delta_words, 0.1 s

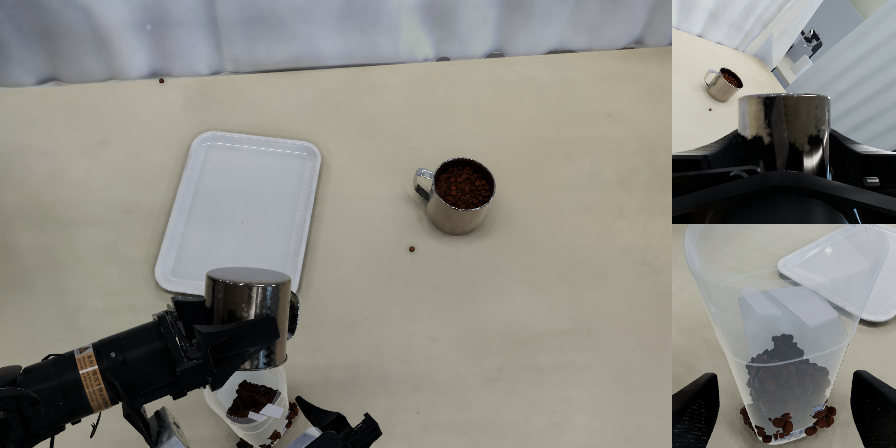R -63 715 139, -54 48 69, 79 0 61, 70. L -80 584 214, 90 15 42, 38 -74 -56, 79. Camera 820, 0 88 48, 100 0 0

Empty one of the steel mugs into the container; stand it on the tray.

R right 7 up 13 near 8 tipaway 1 ccw 1 tipleft 2 open 30 L left 4 up 21 away 29 tipnear 10 ccw 4 tipright 4 close 41
